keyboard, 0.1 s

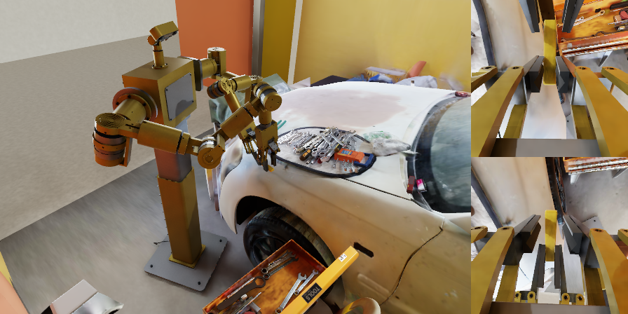R 151 736 1010, 15 98 15, -80 21 -56, 33. L 120 747 1061, 44 83 -33, -80 20 -56, 17. Camera 787, 0 56 83, 100 0 0

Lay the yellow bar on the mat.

R> a2 r10 s3 z2 L> x17
